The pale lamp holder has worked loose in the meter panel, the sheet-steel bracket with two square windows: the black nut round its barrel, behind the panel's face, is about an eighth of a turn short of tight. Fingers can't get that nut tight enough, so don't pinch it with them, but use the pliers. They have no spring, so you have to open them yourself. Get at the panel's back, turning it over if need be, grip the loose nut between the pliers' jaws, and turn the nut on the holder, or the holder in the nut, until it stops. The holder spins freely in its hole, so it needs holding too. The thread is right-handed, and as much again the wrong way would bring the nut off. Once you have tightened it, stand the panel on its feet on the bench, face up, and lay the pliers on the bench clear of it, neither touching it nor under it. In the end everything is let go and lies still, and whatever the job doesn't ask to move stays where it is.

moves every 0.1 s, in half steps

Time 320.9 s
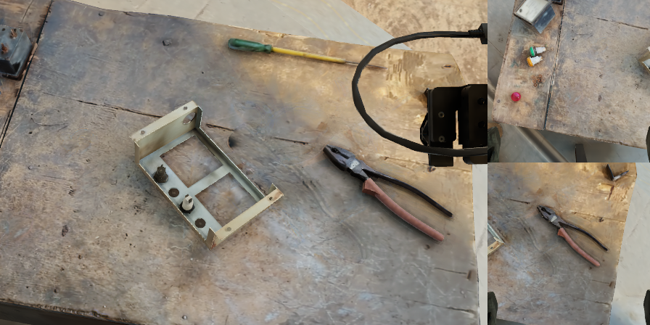C562 R563617319499590544600500504098 L426614317499588548600501501099

R500524518500490502460 L518516522496510500460
R501546534502482504460 L534532543494520501460
R499582556503466508460 L564558570490532503460
R496604564505454511473 L582574584486540503477
R490620557507446513484 L599584578484546504489
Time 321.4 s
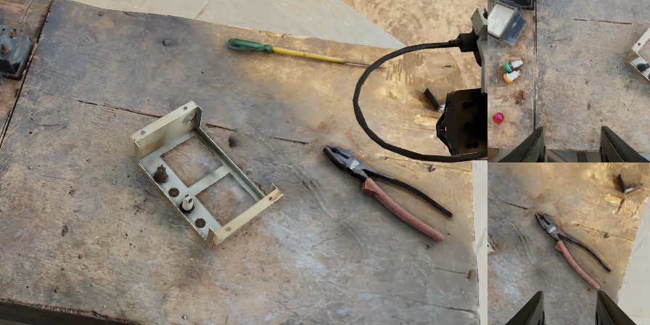C562 R565632329491589545599501517034 L437623329507591542599500484037

R485624549511440515500 L604588570483546506500
R483626535517438516500 L611590555485546507500
R480626524523436516500 L612590547487546509500
R474626503529436517500 L615594533487546509500
R469624491535436517500 L618594525489546509500
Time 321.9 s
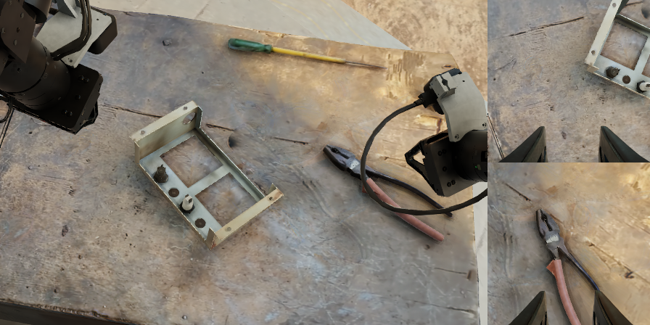C562 R566662335470583548587504549032 L461643340514595528589500454037

R466598481533444515500 L619598511489544509500
R466574479531452513500 L618600501489544509500
R473530489525466510500 L616602487489544511500
R480506496517478508500 L615602479489544511500
R485490505513486507500 L595586477491536509500
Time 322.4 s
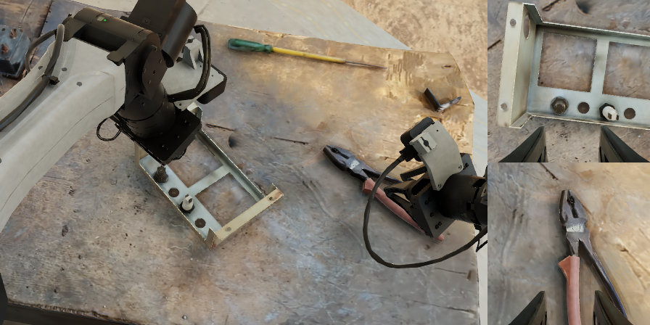C562 R563675332456575549575501566032 L486663339516597516572500430037

R489490505510490505500 L574570479493530507500
R492492503508494505500 L539540488497518506500
R494494503506496505500 L516520496500510504500
R496496504504496504500 L506510501500506502500
R498498502 L504508500
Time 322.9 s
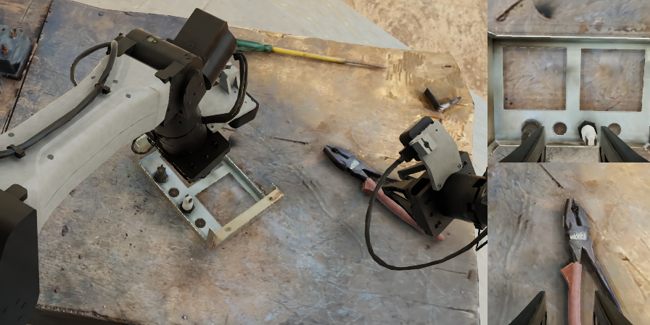C562 R562675333453573550573500569032 L492669337515598512566500425037

L504508500
R500496502 L504508500
L504508500
L504504500
L504502500
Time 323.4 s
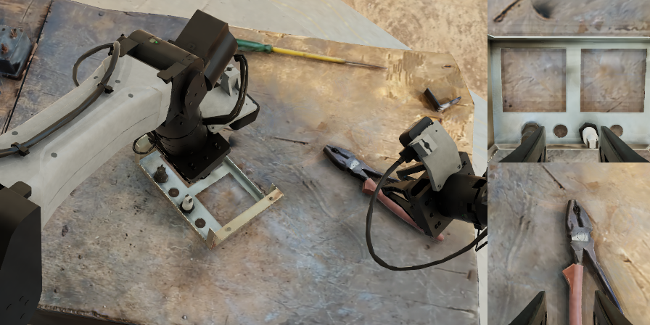C562 R561675333452572550572501569032 L493670337514598512565500424037

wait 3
R502498502
R502498502
R502496502
R502496502
R502498504
R502498502
hold
hold
R506520499 L507526507
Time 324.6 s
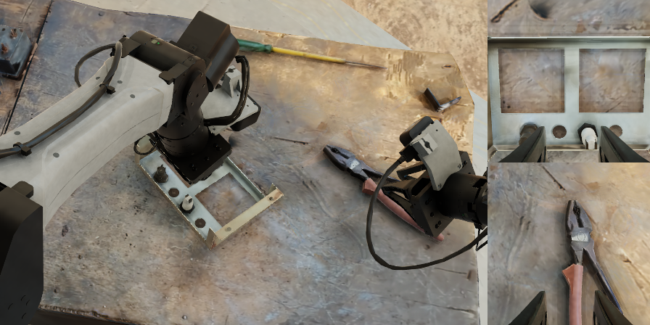C562 R561674333452572550572501569032 L493670337515598512564500423037

R508538497500502500500 L513550511500502502500
R507540493 L508552503
R500550482494502503500 L501558494493500505500
R496552480 L499550494
R496552480 L499550494
